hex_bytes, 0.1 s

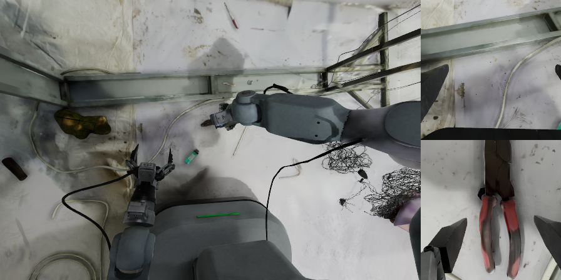R 202 815 74, -1 100 -1, -32 0 95, 72. L -76 634 -39, 10 59 80, 99 0 -13, 101. Camera 859, 18 98 -3, 98 -18 0

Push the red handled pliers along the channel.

80181184080080080049C800800800800800800000
